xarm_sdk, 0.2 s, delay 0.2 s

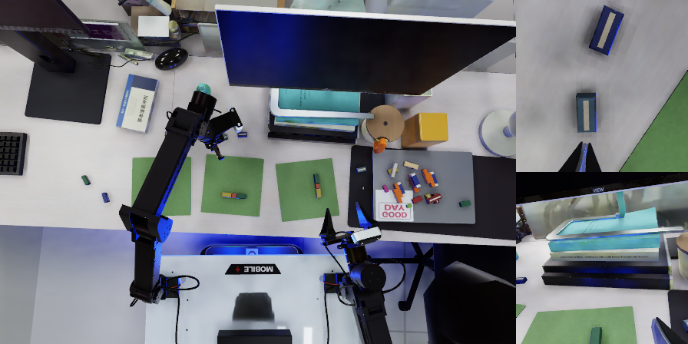R 242 -256 154, 98 20 -8, 18 -97 -16, 88. L 469 105 53, 6 -24 -97, -91 -42 5, 0. Camera 273 4 958, 9 -3 -100, -1 -100 3
right.set_servo_cartesian([241.8, -255.9, 154.3, -117.0, -79.6, -51.9])
right.set_gripper_position(850)
left.set_servo_cartesian([469.5, 105.2, 53.0, 177.1, -13.8, -64.7])
left.set_gripper_position(0)

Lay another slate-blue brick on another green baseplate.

right.set_servo_cartesian([241.8, -255.9, 154.4, -117.0, -79.6, -52.0])
left.set_servo_cartesian([470.4, 102.3, 37.1, 178.7, -14.6, -64.6])
left.set_gripper_position(311)
